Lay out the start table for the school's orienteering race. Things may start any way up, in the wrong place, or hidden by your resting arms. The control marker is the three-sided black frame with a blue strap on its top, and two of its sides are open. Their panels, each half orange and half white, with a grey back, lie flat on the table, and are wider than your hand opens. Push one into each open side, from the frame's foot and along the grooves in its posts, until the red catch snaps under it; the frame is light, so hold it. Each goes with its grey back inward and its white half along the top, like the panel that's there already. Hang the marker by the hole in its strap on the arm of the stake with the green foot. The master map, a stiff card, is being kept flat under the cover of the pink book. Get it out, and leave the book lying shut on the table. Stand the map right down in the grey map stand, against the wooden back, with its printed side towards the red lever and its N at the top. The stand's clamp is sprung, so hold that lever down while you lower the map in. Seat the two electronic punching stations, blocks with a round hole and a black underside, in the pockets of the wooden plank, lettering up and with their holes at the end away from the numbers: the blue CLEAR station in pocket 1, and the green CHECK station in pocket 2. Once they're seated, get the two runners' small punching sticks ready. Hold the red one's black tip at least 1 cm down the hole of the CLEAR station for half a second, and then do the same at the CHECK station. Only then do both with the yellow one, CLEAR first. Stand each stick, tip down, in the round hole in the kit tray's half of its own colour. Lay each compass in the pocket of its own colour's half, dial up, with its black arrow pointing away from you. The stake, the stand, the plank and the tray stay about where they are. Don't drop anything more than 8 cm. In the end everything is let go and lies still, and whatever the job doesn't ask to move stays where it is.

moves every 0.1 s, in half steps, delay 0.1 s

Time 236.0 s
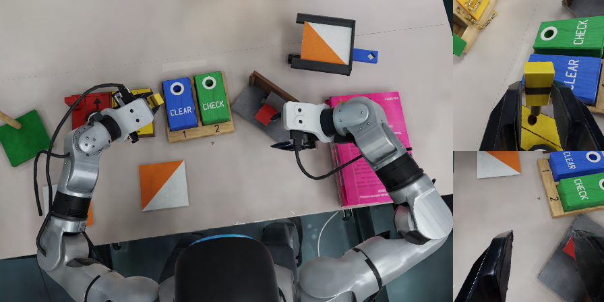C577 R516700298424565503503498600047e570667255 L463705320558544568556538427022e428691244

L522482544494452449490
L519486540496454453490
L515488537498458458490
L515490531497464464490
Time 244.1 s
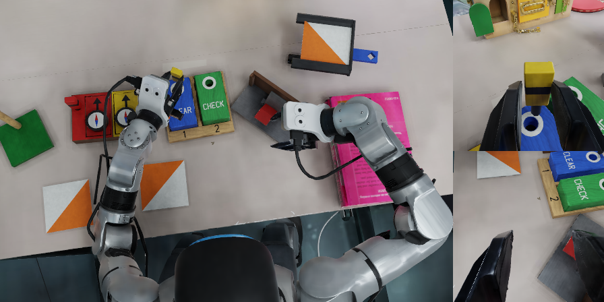C577 R516700298424565503503498600047e570667255 L474705333538528588592500460022e444702250

L547494510
L537502509
L529502509
L530500507
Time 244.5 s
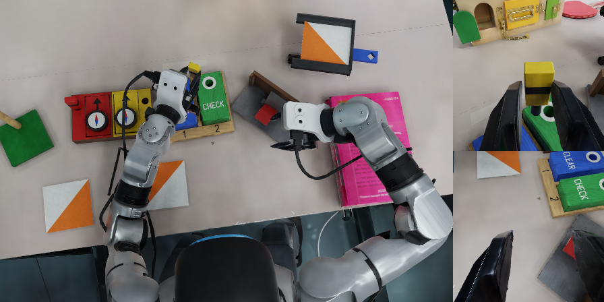C577 R516700298424565503503498600047e570667255 L482705334539528588592498460022e449702253

L524498506
L516498505
L510504505
L508508505
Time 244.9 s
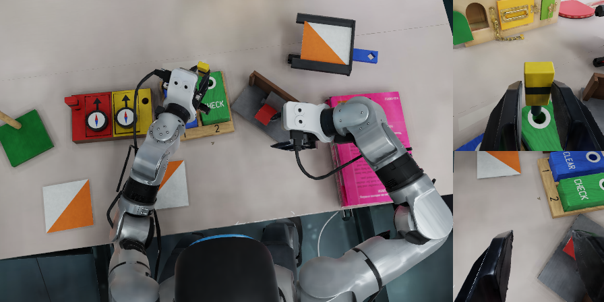C577 R516700298424565503503498600047e570667255 L485705335538529588592499460022e451702254

L510508505
L510512503
L508510503
L504506502
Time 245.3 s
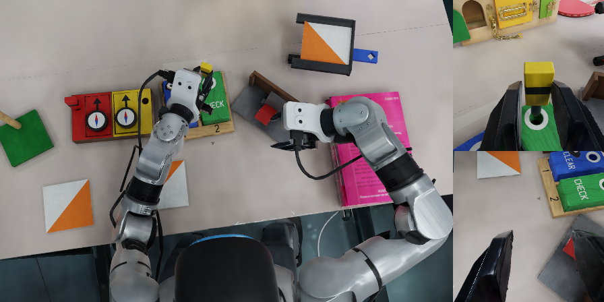C577 R516700298424565503503498600047e570667255 L487707335538528588592499460022e452702254

hold
hold
hold
hold
L502504500
